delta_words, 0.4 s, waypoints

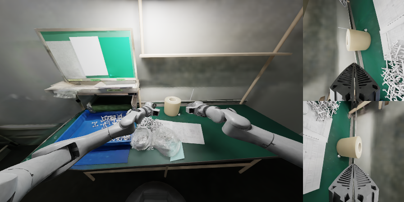R 316 439 602, -7 47 88, -4 -88 47, 0. L 30 460 645, 37 37 85, -15 93 -34, 0. Base. Camera 652, -1 54 84, 100 1 0

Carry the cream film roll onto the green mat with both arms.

R right 0 tipaway 0 L right 0 B520496497
